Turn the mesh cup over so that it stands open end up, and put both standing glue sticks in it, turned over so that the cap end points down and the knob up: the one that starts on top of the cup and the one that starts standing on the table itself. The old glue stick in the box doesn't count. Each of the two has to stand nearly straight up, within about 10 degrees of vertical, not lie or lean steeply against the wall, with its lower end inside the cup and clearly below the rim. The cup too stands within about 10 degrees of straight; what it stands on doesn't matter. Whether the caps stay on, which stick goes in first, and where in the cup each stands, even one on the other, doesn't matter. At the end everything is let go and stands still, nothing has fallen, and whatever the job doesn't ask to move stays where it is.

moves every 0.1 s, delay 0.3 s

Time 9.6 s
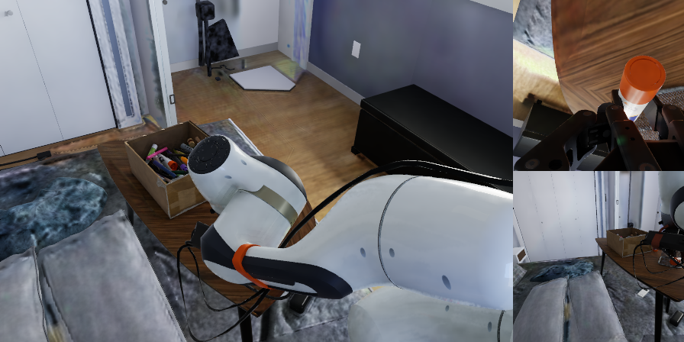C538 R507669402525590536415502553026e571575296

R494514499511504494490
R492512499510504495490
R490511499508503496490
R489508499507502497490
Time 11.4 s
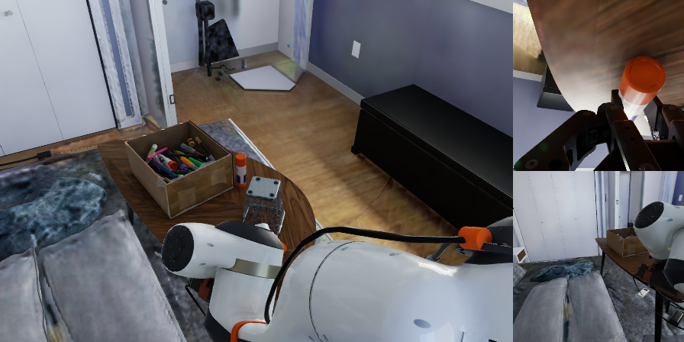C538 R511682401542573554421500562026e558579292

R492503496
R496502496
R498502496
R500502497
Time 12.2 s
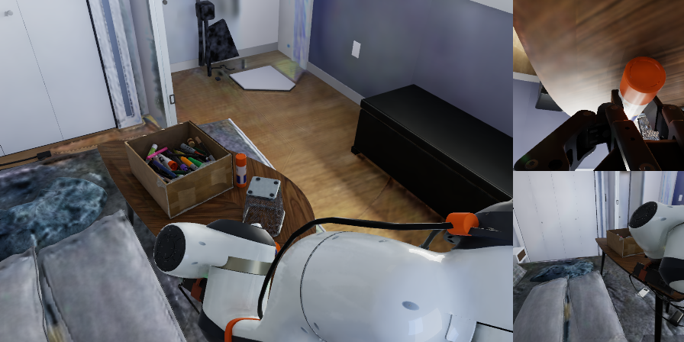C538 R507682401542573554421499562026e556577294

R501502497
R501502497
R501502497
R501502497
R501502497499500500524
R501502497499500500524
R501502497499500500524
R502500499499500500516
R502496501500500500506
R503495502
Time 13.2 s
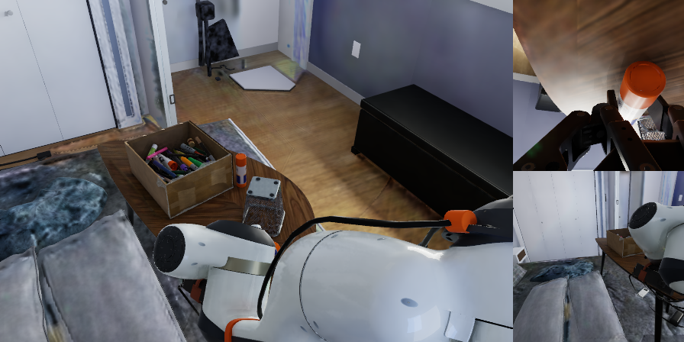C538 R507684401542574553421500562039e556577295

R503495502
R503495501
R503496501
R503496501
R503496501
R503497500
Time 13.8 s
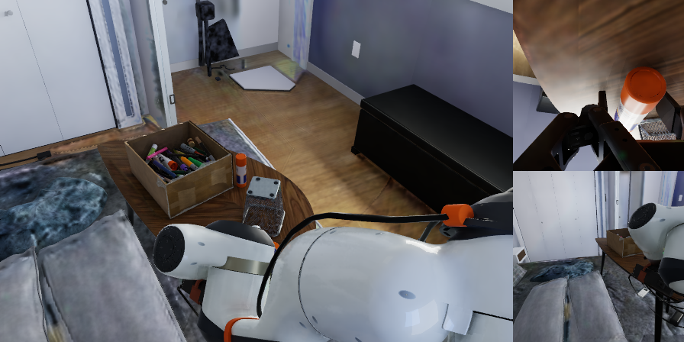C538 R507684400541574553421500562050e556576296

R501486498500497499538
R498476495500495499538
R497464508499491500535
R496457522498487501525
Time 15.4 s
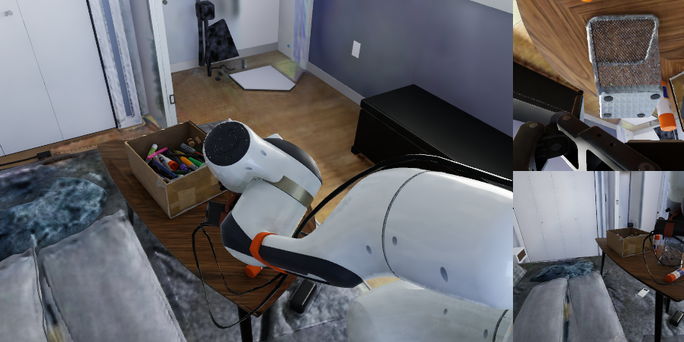C538 R505654421514581557404499526087e570576295

R497502506
R498502505
R498501504
R499500503
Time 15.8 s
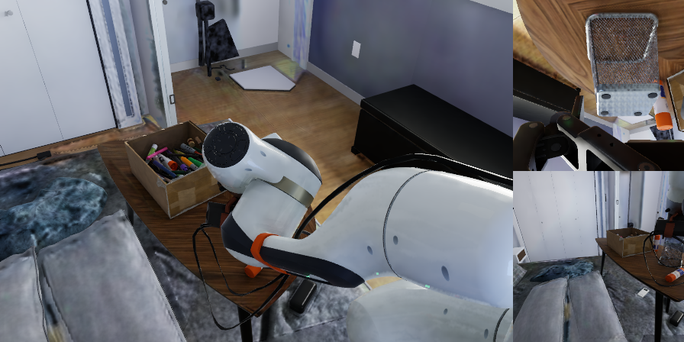C538 R505654422514580558403500524087e570575295

R499499502
hold
hold
hold
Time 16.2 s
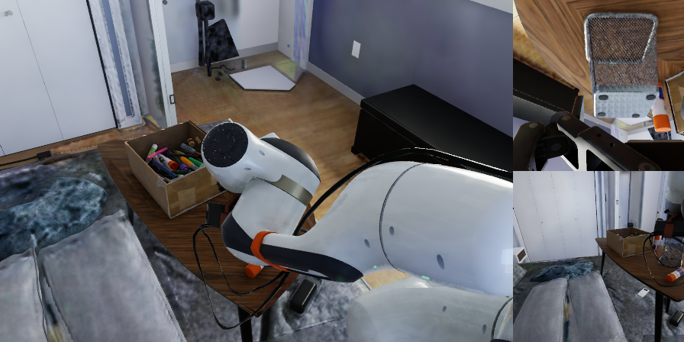C538 R504654423514580558403501523087e570574297

hold
hold
R503511509
R506522519
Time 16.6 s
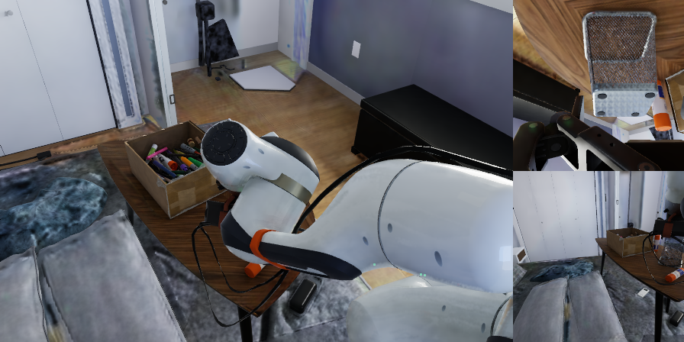C538 R504654423514580558403500524087e569574297

R506525521
R507529521
R506529519
R504525514
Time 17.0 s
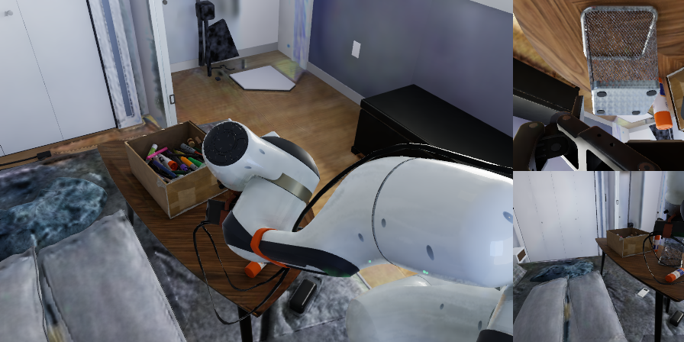C538 R505655426514580559403500524087e567573299

R503521511
R502515505
R501509501
R501505499
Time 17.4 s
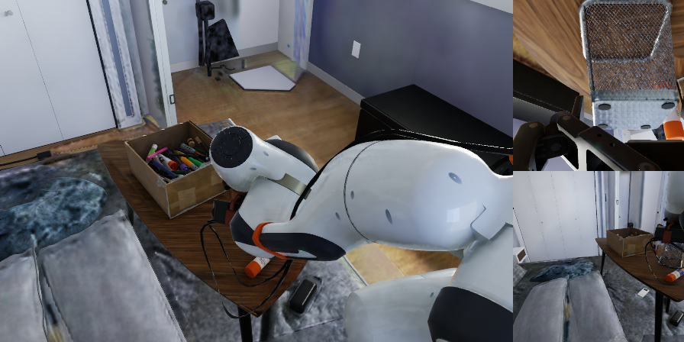C538 R507662432515580558403500525087e561570305

R501503498
R501503498
R501503498
R502503498501499500460
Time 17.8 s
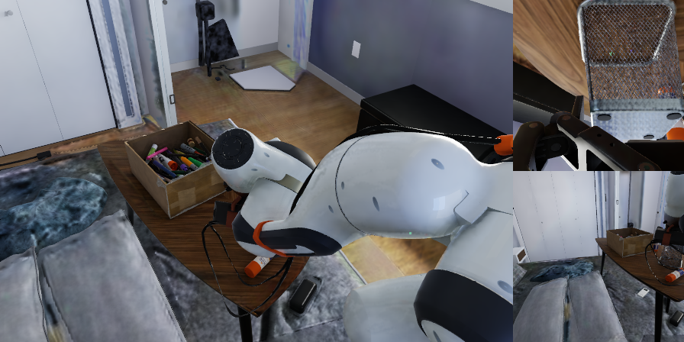C538 R507665434514581557403500525087e559569307

R502502498501499500460
R503501499501500500460
R503500499501500500460
R503500499501500500460
R502500499500500499460
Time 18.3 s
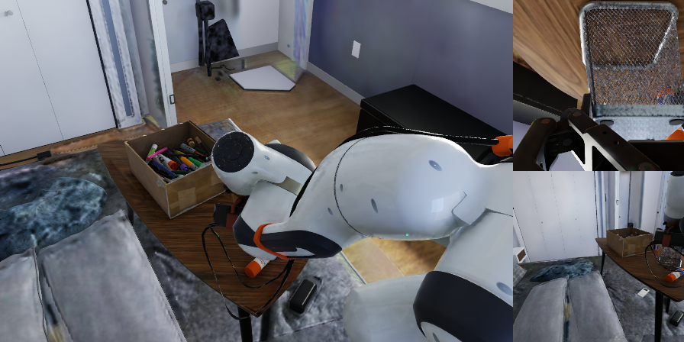C538 R506665433514580558403500524075e559569307

R502500499
hold
hold
hold
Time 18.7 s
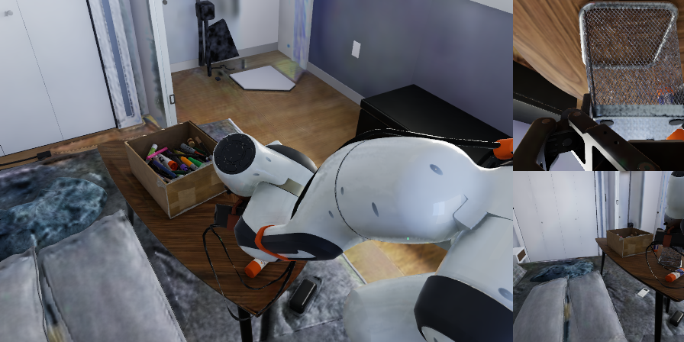C538 R507665433514580559403500524075e559569306

R500488499496502500490
R499476499493503501490
R494474498485505504490
R486475497479505507490
R480482496474505509490
R476490496471505510490
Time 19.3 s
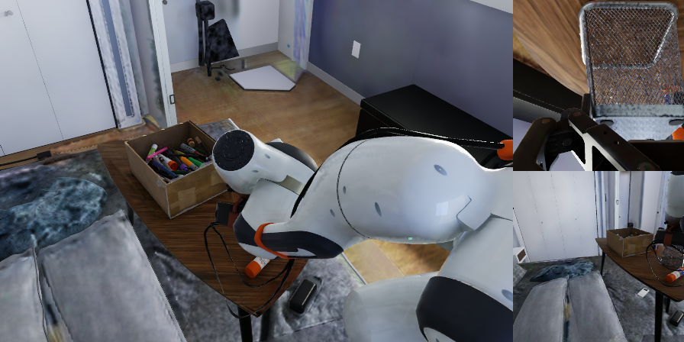C538 R509664433516581556404501527075e560569306

R475497497469505511490
R474500498469505512490
R474501498469505513490
R475501498469505514490
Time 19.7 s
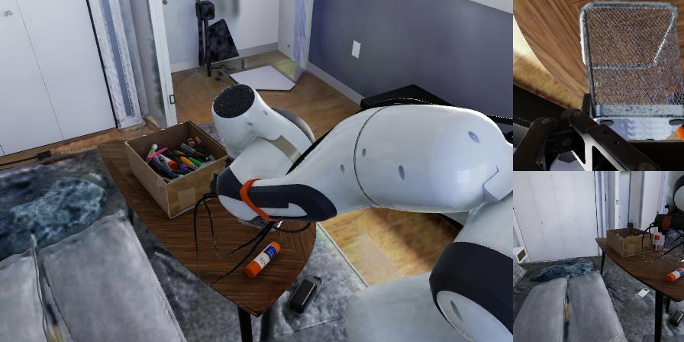C538 R507658432515591539406500535075e563566312

R475501497470505514490
R476501497470506515490
R476501497471506516490
R476500497472506516490
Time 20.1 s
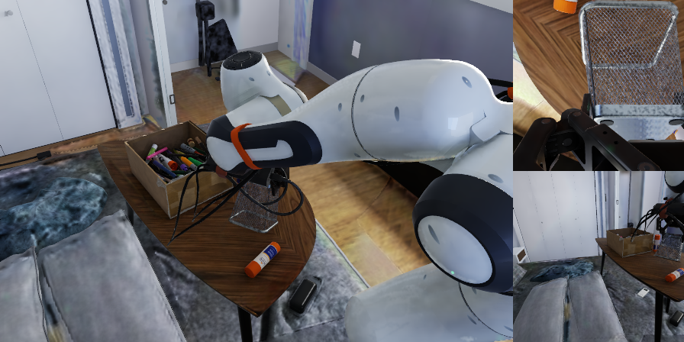C538 R504659431507599514410500543075e563563324

R476500498473506517490
R477500498473506518490
R476501499474507518490
R477501500474507519490
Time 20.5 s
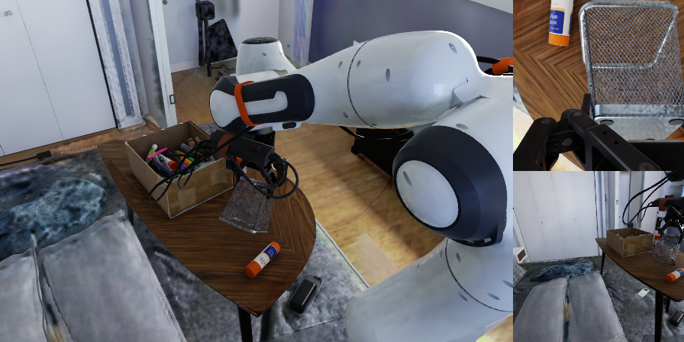C538 R501660429494599489414501551075e562561336

R476502501475507520490
R475503501476507520490
R474505502477508521490
R472507502477509521490
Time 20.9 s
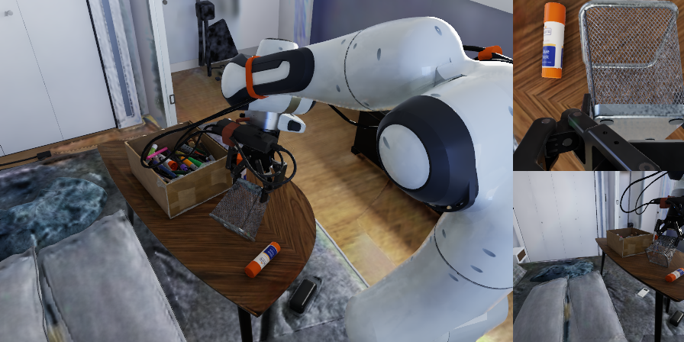C538 R498662428478592468419501559075e560561346

R470510503478509522490
R469511503480509522490
R475507505485507518490
R477506505487506516490
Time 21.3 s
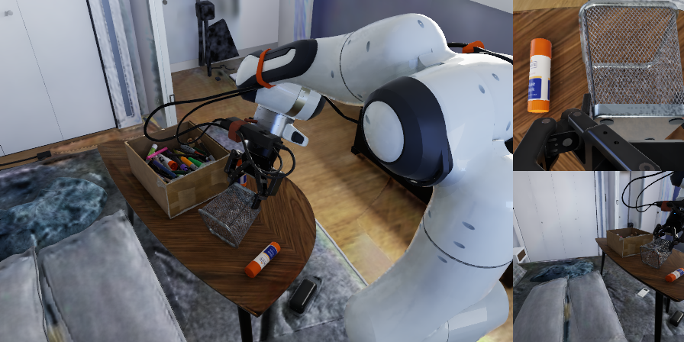C538 R493666426460579453425502566075e559562357

R480503505489505515490
R480501505490505515490
R483501506491505514490
R486499506493504512490
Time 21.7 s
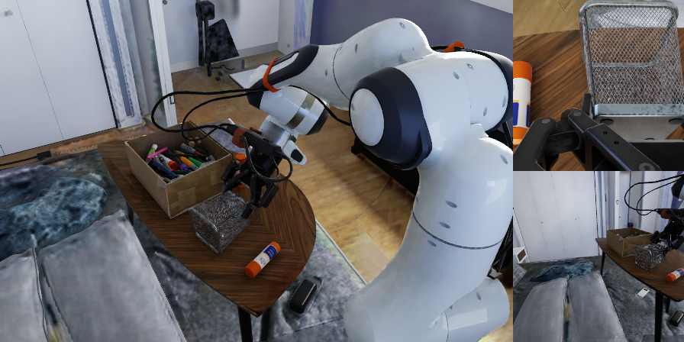C538 R487672426446565446431502572075e558565366

R490500507494503510490
R492500507496502508490
R492502507497501508490
R493503506497501507490
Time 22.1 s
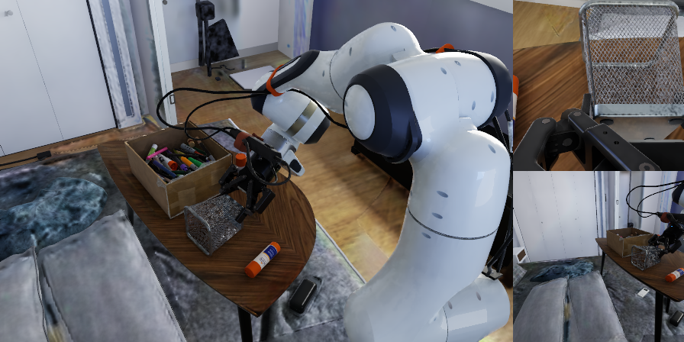C538 R484674425439556444434502575075e557566370

R493502506497501507490
R493501506498501506490
R494500507498501505490
R494500507499501505490
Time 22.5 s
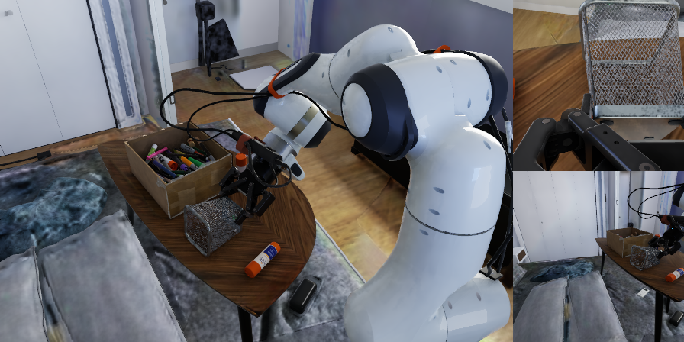C538 R484675425437553444434502576075e557567372

R494499507499501505490
R494499507499501505490
R494499506499501504490
R495499505499500503490
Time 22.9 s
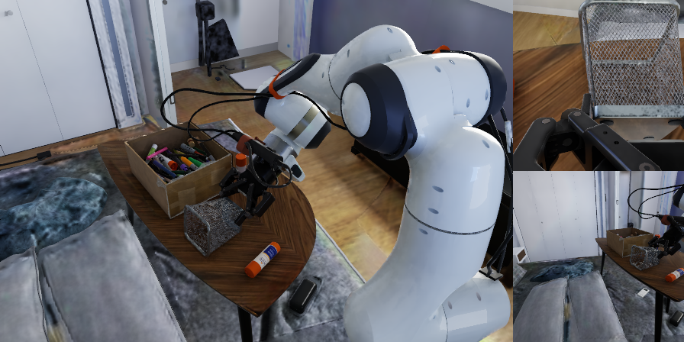C538 R484675425436552444435502576075e557567373

R497499503
R498500501
hold
hold
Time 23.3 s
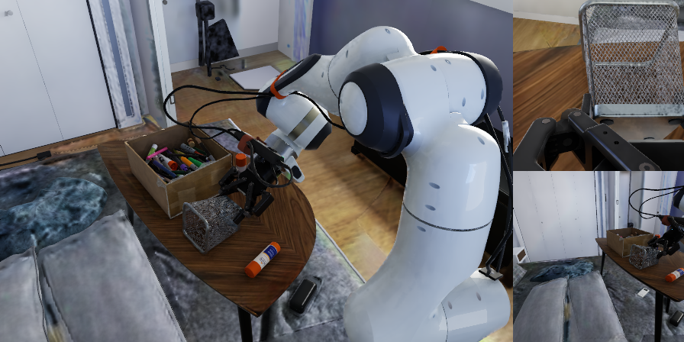C538 R483675427434549444435500576075e557568375

hold
hold
hold
hold
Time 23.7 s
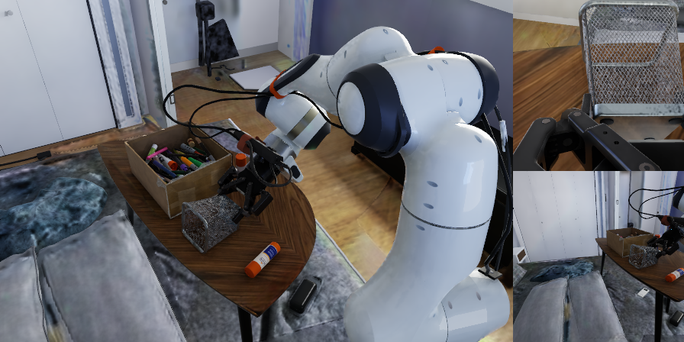C538 R482675427434549443435500576075e557569376

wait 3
R501499499500500499514
R501499499500500499513
R501499499500500499513
R501499499500500499506
hold
hold
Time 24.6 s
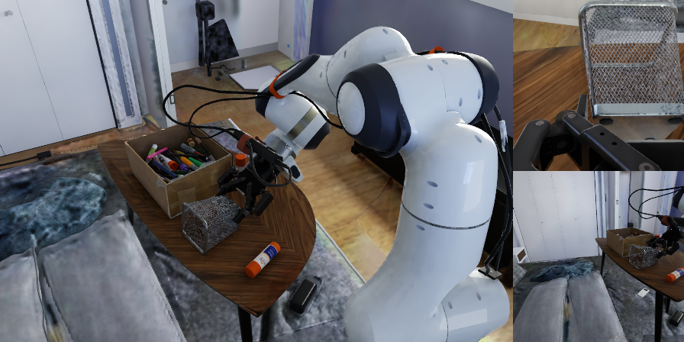C538 R482675427434549443435500576085e556569376

hold
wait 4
R501501499505500493500
R501502499510500488500
R501502499515500483500
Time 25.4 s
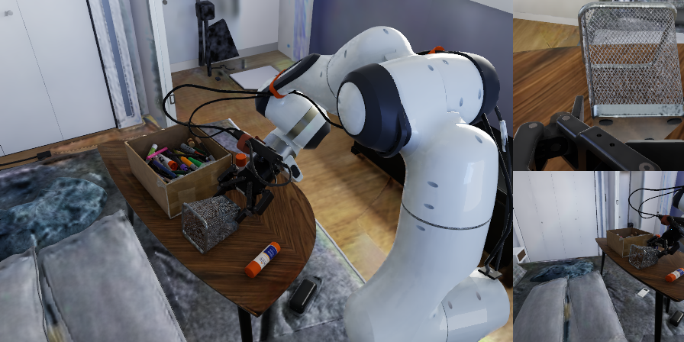C538 R482675427434549443435500576088e556568375

R500499497518500480500
R500499496519500479500
R502499496519500479500
R503500497518500480500
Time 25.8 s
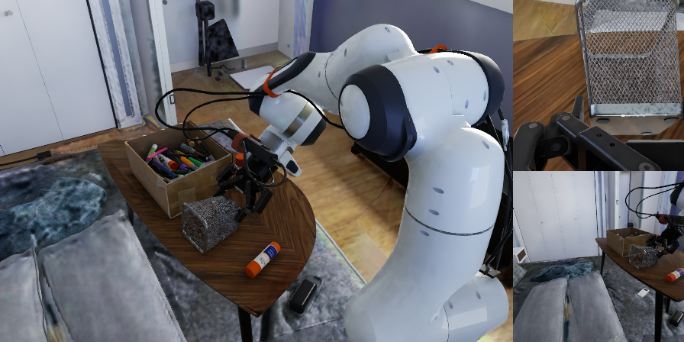C538 R482676428440560448435501576088e556567371

R504502498518500480500
R504503500518500480500
R504504500518500480500
R503503500518500480500
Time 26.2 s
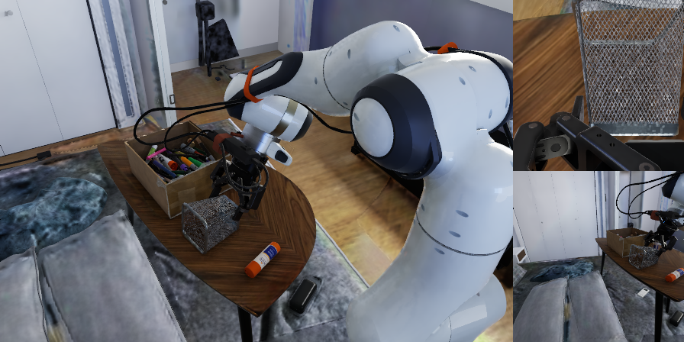C538 R482675428455580461435501576088e557563360

R503503500518500481500
R502503500518500481500
R502503501518500481500
R502503501518500481500
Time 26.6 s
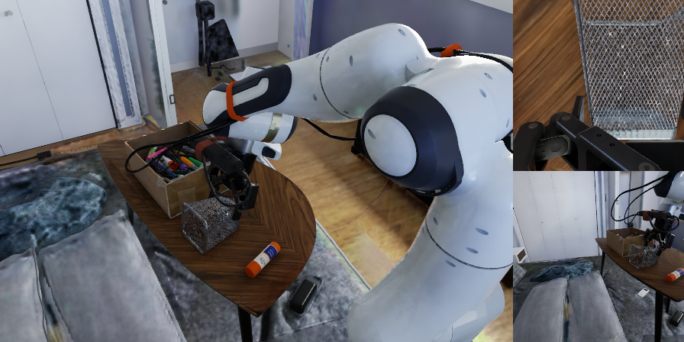C538 R483675428474594476435501576088e557562352

R502502501518500481500
R501502502517499481500
R500502502517499481500
R500502502516499481500
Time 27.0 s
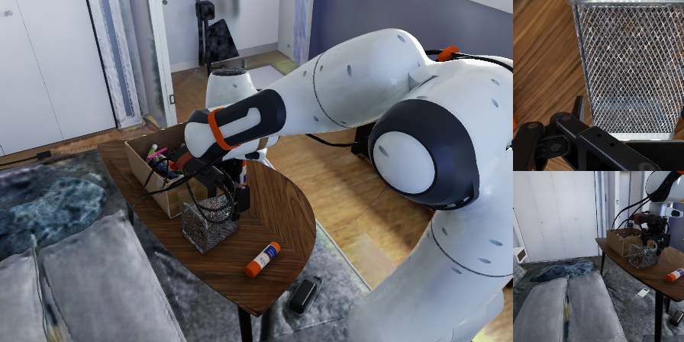C538 R483675428494600494435501576088e557561348

R499502502516499481500
R499503502510500487500
R496503502504500492500
R496504503500500496500
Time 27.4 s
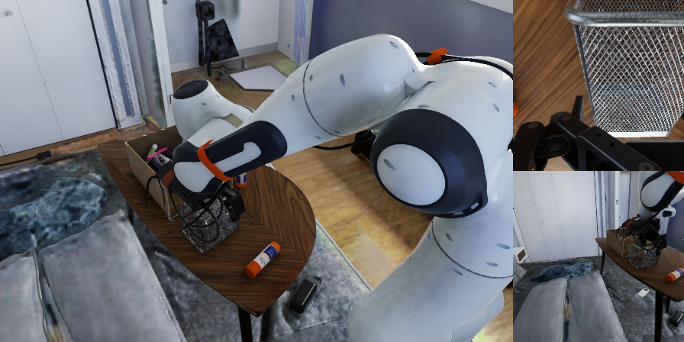C538 R484674429514598513435499576088e555562346

R496504504498499497500
R495504504498499498500
R495504504498499498500
R495504503
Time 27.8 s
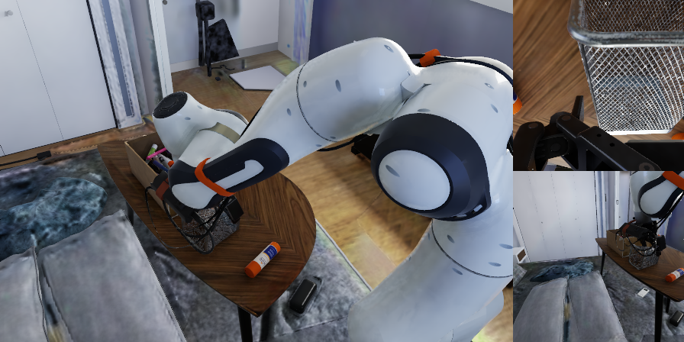C538 R485674428521595521436497576088e554562345

R496503502
R498502502
hold
hold
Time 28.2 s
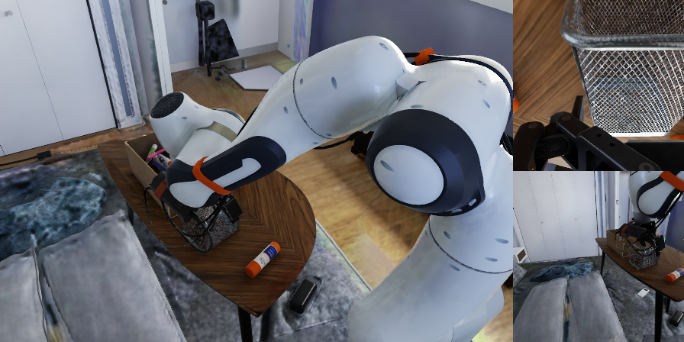C538 R484675429523595520435499576088e554562347

R501498499
R501498499
R501498499
R502498499
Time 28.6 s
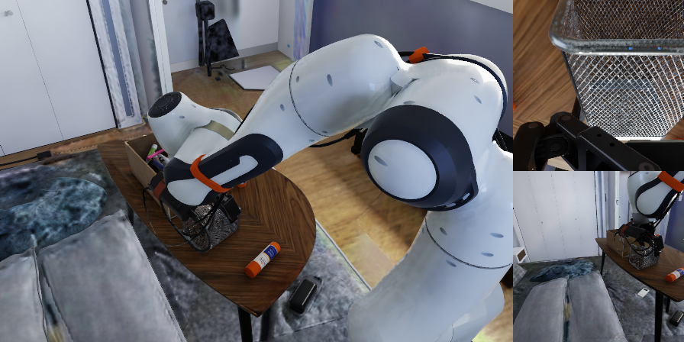C538 R483675429523595519435500576088e553562349

R502498499
R502498499
R502499499
R502499499
R502500499
R502500499
R502501499
R502501499
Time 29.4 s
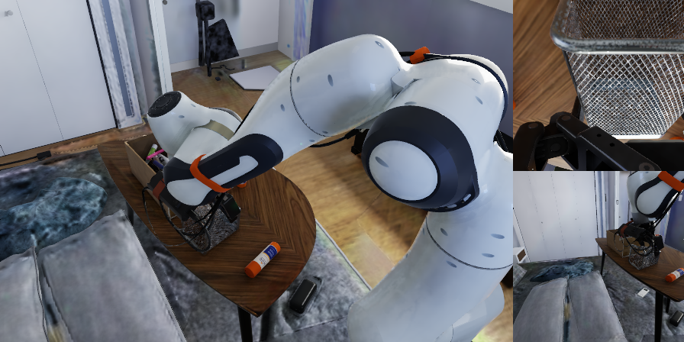C538 R483675429523595520435500576088e553562349

R502502499
R501501499
hold
hold
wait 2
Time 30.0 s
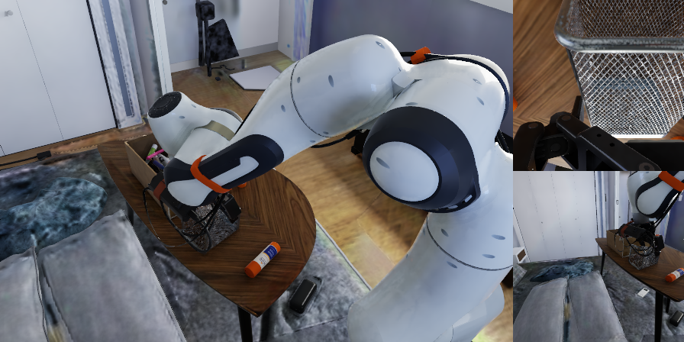C538 R484675429523595520435500576088e553562348

R499501500500500501460
R499501500500500501460
R499501500500500501460
R499501500499500501460
R499501500499500501460
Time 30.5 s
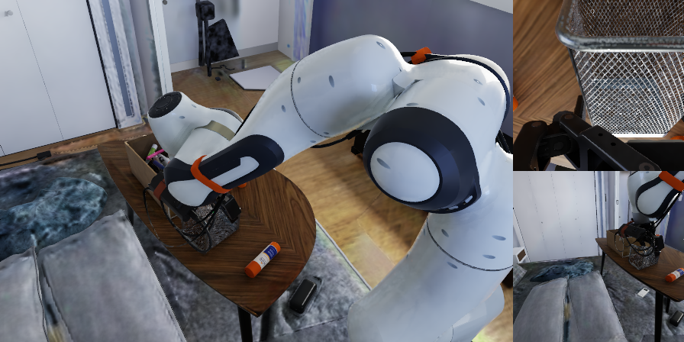C538 R484675429523595520435500576082e553562348

R499501500499500501460
hold
hold
hold
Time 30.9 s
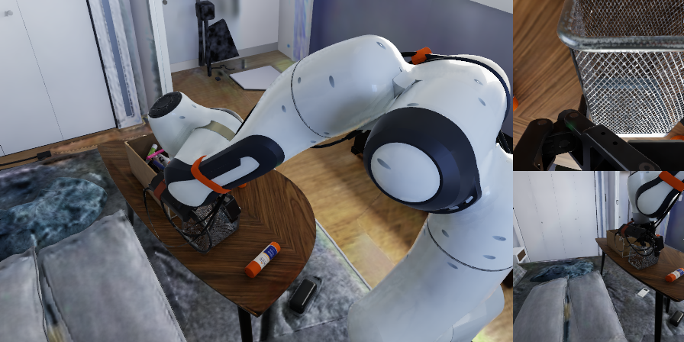C538 R484675429523595520435500576079e553562348

hold
R498493499496499504490
R498485499493499508490
R498485498488499513490
R498487498486499517490
R498492498484499519490
R499497496483499520490
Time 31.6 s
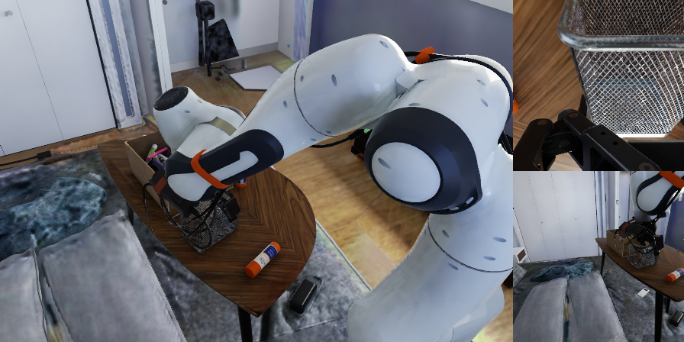C538 R483674429518597515436500576079e554562347

R498500495483498520490
R497501494483498520490
R496500494483498520490
R495500494482498520490
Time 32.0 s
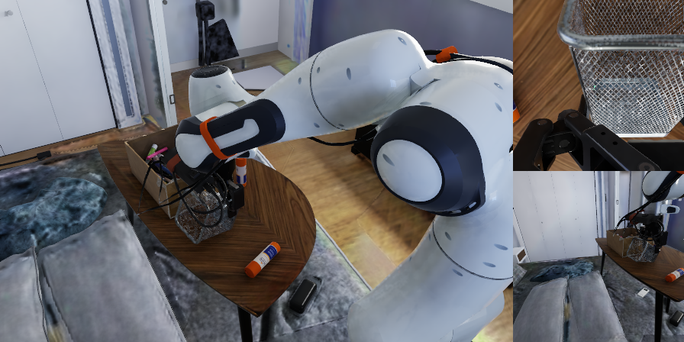C538 R483672429498600498436500577079e557561346

R494501493481497520490
R494502492480497520490
R493502492479497520490
R492502493479497520490
